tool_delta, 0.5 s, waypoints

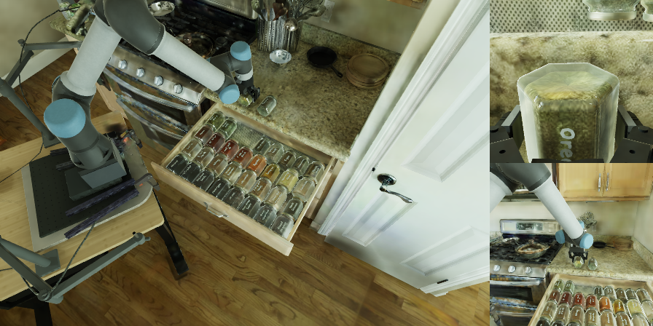R 6 975 988, 9 99 14, -84 0 54, 62. Camera 1017, -1 84 53, 100 1 0

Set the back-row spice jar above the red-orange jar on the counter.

R499502509500500500523
